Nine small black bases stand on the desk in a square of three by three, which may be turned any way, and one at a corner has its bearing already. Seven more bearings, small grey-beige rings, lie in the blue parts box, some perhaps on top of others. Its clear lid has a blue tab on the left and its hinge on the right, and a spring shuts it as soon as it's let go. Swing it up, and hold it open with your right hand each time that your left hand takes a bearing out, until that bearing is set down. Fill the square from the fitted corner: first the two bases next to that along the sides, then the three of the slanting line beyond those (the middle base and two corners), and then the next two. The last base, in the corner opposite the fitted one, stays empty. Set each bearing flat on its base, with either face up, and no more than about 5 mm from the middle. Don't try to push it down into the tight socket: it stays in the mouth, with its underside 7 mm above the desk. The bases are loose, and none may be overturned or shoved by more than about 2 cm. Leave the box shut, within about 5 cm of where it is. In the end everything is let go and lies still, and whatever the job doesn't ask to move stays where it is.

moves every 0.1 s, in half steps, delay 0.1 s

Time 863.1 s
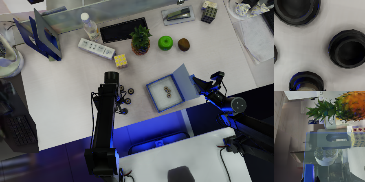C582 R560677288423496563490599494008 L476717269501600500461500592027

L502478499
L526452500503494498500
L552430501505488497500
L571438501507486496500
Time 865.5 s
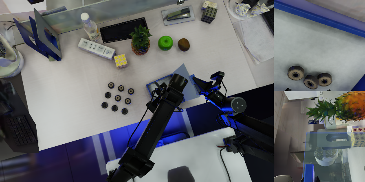C582 R560677288423496563490599494008 L538707272507599516433493574031

L521500499502496499500
L516500500
L515498502502496499500
L517498501
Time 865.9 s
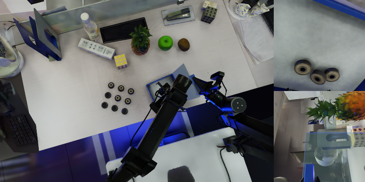C582 R560677288423496563490599494008 L541707272507598516432493573031

L514500501502496499500
L509500499
L505500501
hold
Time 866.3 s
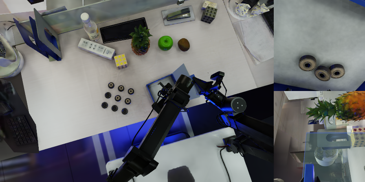C582 R560677288423496563490599494008 L543707272507598517431493572031

hold
hold
hold
hold
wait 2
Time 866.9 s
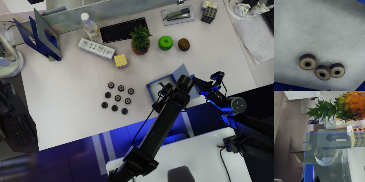C582 R560677288423496563490599494008 L543707272507598517431492572031

hold
L500514500496492498500
L499528498494486494500
L499524498495488496500
L499522498495488496500
L499522498494488494500
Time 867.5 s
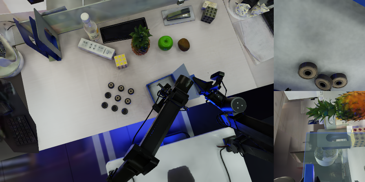C582 R560677288423496563490599494008 L543711272508598516426495567031

L499526498494488494500
L499520498495492496500
L501514497498496497500
L501516497
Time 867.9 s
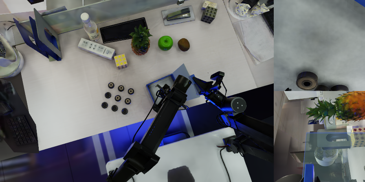C582 R560677288423496563490599494008 L543714272509599514422498563031

L501514497
L500512500
L499514498
L499510498
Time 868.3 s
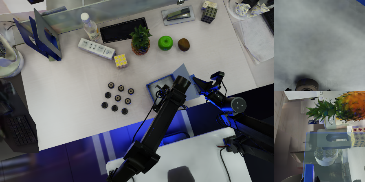C582 R560677288423496563490599494008 L543717272509599515422498563031

L499504498
hold
hold
hold
hold
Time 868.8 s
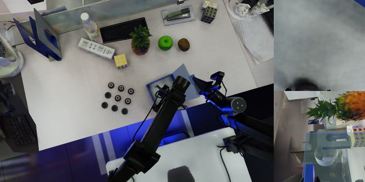C582 R560677288423496563490599494008 L543717272509599514422498563031

hold
hold
hold
L499500498500500500480
L500502500500500500480
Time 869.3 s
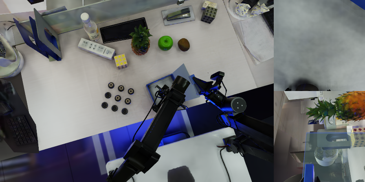C582 R560677288423496563490599494008 L543718272510599514422499563027

L500500500500500500488
L502500499500500500491
L502486499500500500491
L502472499500500500491
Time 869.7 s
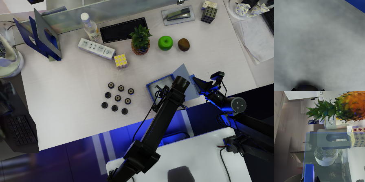C582 R560677288423496563490599494008 L543718272509599514422499563020

L500440500
L502414499
L501436497
L499470494
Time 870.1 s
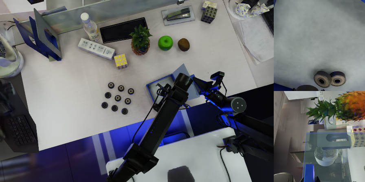C582 R560677288423496563490599494008 L543706272510598514422499563020

L497496495
hold
hold
L500496500
L502496499
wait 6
L474502492502506499490
L447504483502510499490
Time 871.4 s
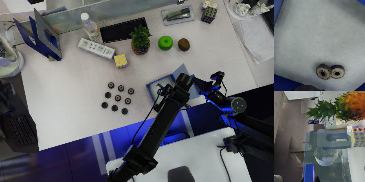C582 R560677288423496563490599494008 L542706270509599513423499563020

L435504481502514496490
L432506485502516496490
L436508483502518496490
L439508481502518496490
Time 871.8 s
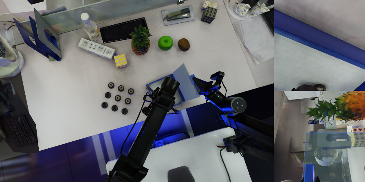C582 R560677288423496563490599494008 L530706267511599513426499568020

L439508481502518496490
L436508480502518496490
L436508480503520498490
L436508480503520498490
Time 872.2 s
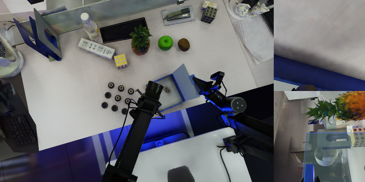C582 R560677288423496563490599494008 L515707262514598513434500575020

L436510480502518496490
L435510479502518496490
L435510479502518496490
L435510479503520498490
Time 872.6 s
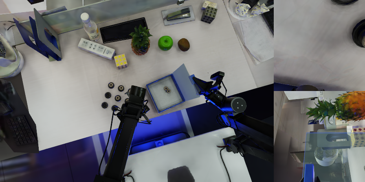C582 R560677288423496563490599494008 L503708257518598512441500581020

L437510478503520498490
L440510478502518496490
L461508486501514497490
L472514489499510498490
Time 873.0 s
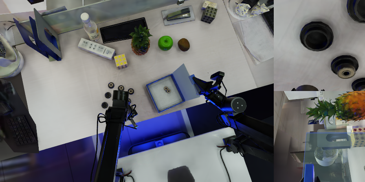C582 R560677288423496563490599494008 L491709254520597513448500585020

L476520487
L474522488
L480516494
L488516496
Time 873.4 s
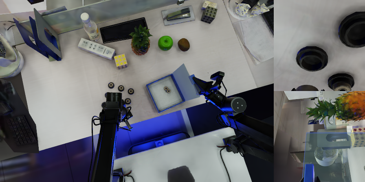C582 R560677288423496563490599494008 L487712252520597511450500586020

L493518497
L493520497
L492520498
L492520498
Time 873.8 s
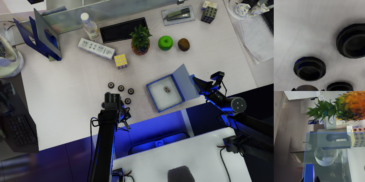C582 R560677288423496563490599494008 L486714252520597512451500587020

L492522495
L495518496
L498512497
L500508500
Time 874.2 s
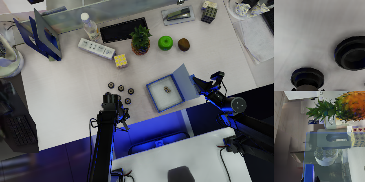C582 R560677288423496563490599494008 L485716251520597512451500587020

L501508497
L501508497
L499508498
L499508498
L500504500
hold
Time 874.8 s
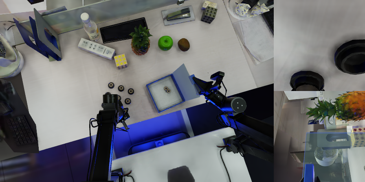C582 R560677288423496563490599494008 L485717251521597511451500587020

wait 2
L500504500
L499508498
L499506498502500499514
L500502500500500500511
L500488500501500502508
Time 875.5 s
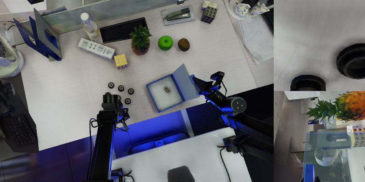C582 R560677288423496563490599494008 L485718251522597511451501587027

L497478499
L521448511505504509500
L543424521508510514500
L562436528509512515500
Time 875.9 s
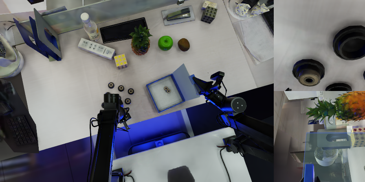C582 R560677288423496563490599494008 L487712253519597513454497589031

L560464525507508515500
L536488513502502511500
L535498516504502510500
L548502525505504511500
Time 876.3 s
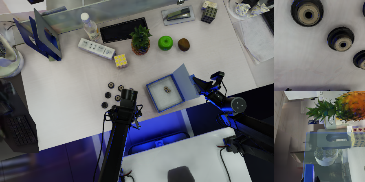C582 R560677288423496563490599494008 L498705257513598517460490591031

L564502531507508512500
L566500535510508513500
L563500534510506513500
L564500536510506513500
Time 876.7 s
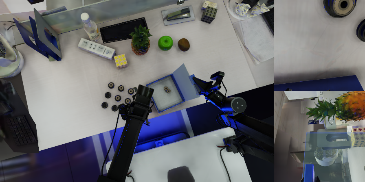C582 R560677288423496563490599494008 L510705262509598519467484593031

L563500534510506513500
L563500534510508513500
L562500532508508514500
L562500532508508514500
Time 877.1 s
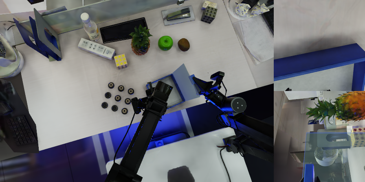C582 R560677288423496563490599494008 L523706269504597524475477594031

L557500528508506514500
L547498523507504512500
L535498519506504510500
L517498513504502507500
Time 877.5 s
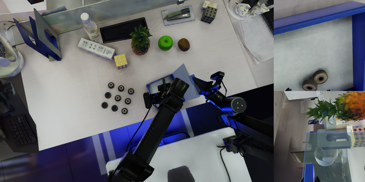C582 R560677288423496563490599494008 L535707274499596529483471594031

L513498511504502507500
L516496511504500507500
L518498510504502507500
L514498508503502505500
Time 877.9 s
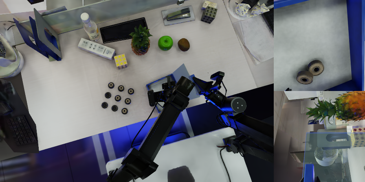C582 R560677288423496563490599494008 L539707276497595530485470594031

L510498508503500505500
L510496508503500505500
L511496507503500505500
L511496507503500505500
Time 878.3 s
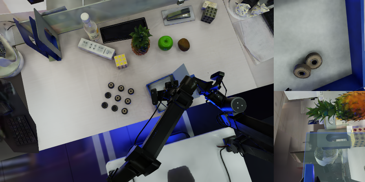C582 R560677288423496563490599494008 L541707278496595531487469594031

L506496506
hold
L497498502
L497496502
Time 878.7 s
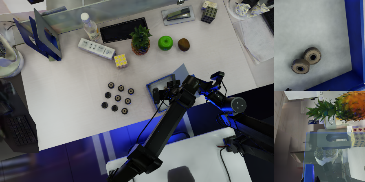C582 R560677288423496563490599494008 L543707278495595531488469594031

L497496502
hold
hold
hold
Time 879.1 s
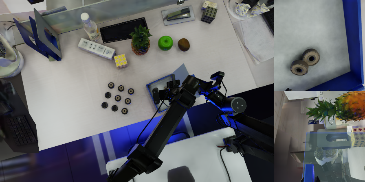C582 R560677288423496563490599494008 L542707278494595532487468594031

L501514497502502499500
L502526496
L505528497502504499500
L507518500
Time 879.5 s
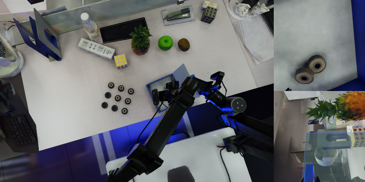C582 R560677288423496563490599494008 L542711277493595531488468594031

L506514499
L504508500
L501508502
L499510505
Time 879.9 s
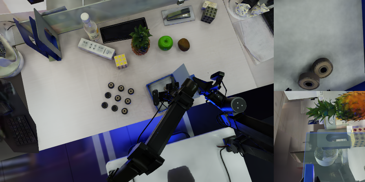C582 R560677288423496563490599494008 L543714277494595532488468594031

L496510505
L494510506
L496512505
L498508504
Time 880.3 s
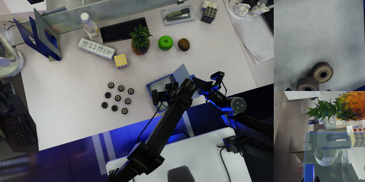C582 R560677288423496563490599494008 L543715278494594533488467594031

L499506503
L498506501
L498506501
L498506501
L498506501
L497504499
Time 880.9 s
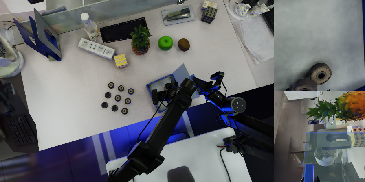C582 R560677288423496563490599494008 L542716278495594533488467594031

L499504498
hold
hold
hold
L499502498499502498480
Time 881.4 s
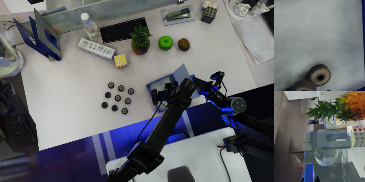C582 R560677288423496563490599494008 L542716278495594533488467594031

L499502498499502498480
L499500498500500500489
L499498498500500500491
L499484498500500500491
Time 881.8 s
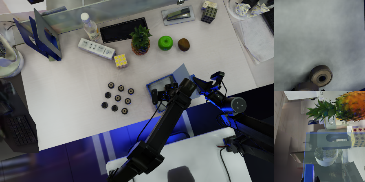C582 R560677288423496563490599494008 L542716278495594533489467594020

L499470498500500500491
L500440500
L503414505
L502434503
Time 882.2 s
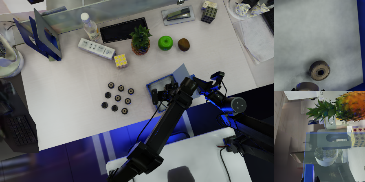C582 R560677288423496563490599494008 L542709278495595531490468594020

L502466499
L503488501
L504490502
L505490504
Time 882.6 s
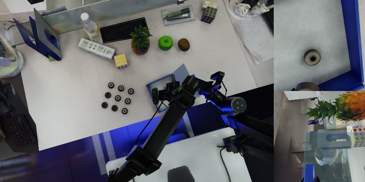C582 R560677288423496563490599494008 L542706278495595531490468594020

L505492504
L505492504
L503492505
L502494503
L501496502
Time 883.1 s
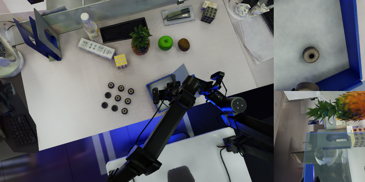C582 R560677288423496563490599494008 L542705278495595532490468594020

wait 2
L474500500498498497490
L447502497496498493490
L432504497492498491490
L429506499492498491490
